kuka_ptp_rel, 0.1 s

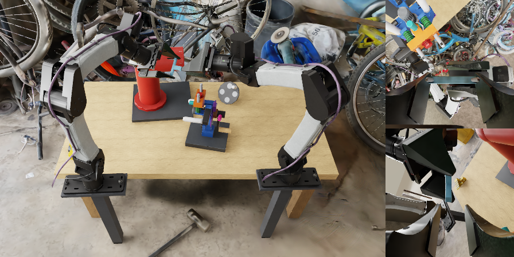R joints 35 82 53 20 -32 50, 283 5 722, 38 92 -13, 49 -32 -81, 36. L joints -25 89 81 -44 34 -93, 300 57 718, 23 -72 -66, 76 -29 58, 65. Camera -578 26 1402, 66 -3 -75, -4 -100 0

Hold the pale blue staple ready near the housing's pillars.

R: PTP_REL {A1 0.47, A2 0.80, A3 0.44, A4 0.29, A5 0.29, A6 0.05}
L: GRIP(25.0)
